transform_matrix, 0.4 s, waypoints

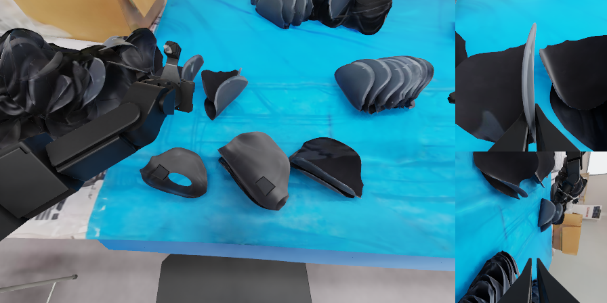R 490 -397 181, 17 88 -45, 13 43 89, 6. L 628 135 70, 79 -22 -58, -28 -96 -1, 5. Base. Camera 217 25 451, 50 0 -86, 0 -100 0
right matrix: -0.978 0.127 0.167 0.490 0.206 0.432 0.878 -0.397 0.040 0.893 -0.449 0.181; gripper: 0.006
left matrix: 0.554 -0.276 0.786 0.628 -0.165 -0.961 -0.222 0.135 0.816 -0.007 -0.578 0.070; gripper: 0.005
base: 0.000 0.000 0.000

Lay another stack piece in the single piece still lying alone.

right matrix: -0.978 0.128 0.166 0.490 0.206 0.432 0.878 -0.397 0.041 0.893 -0.449 0.181
left matrix: 0.483 -0.426 0.765 0.582 -0.244 -0.905 -0.349 0.137 0.841 -0.018 -0.541 0.144; gripper: 0.000
base: 0.000 0.000 -0.001
